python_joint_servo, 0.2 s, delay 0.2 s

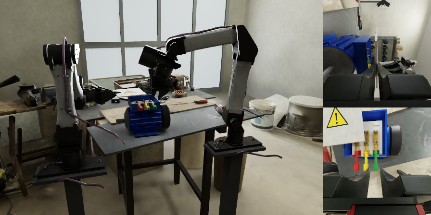R joints 74 86 75 -58 44 69, 178 -29 199, 74 6 -67, -1 -99 -11, 24. L joints -5 98 29 68 63 -90, 306 118 187, 38 -92 0, 1 0 100, 4. Camera -779 217 484, 91 -26 -32, -27 -96 0
right.servo_j([1.297, 1.497, 1.304, -1.009, 0.767, 1.205])
right.gripper.move(0.024)
left.servo_j([-0.082, 1.706, 0.510, 1.184, 1.099, -1.570])
left.gripper.move(0.004)

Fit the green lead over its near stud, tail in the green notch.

right.servo_j([1.297, 1.451, 1.330, -1.003, 0.767, 1.205])
left.servo_j([-0.151, 1.745, 0.487, 1.233, 1.097, -1.577])
left.gripper.move(0.000)
